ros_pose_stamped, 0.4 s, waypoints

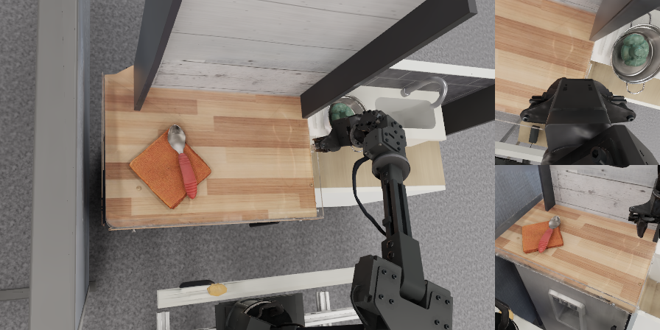R 314 -140 93, 15 4 -99, 27 -96 1, 30. Camera 146 251 716, 18 -34 -92, -5 -94 34
pose: {position: {x: 0.3136, y: -0.1399, z: 0.0933}, orientation: {x: -0.987, y: -0.136, z: -0.079, w: 0.007}}
gripper: {position: 0.0300}

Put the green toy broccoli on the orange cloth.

pose: {position: {x: 0.3832, y: -0.2254, z: 0.0826}, orientation: {x: -0.988, y: -0.127, z: -0.091, w: 0.011}}
gripper: {position: 0.0288}
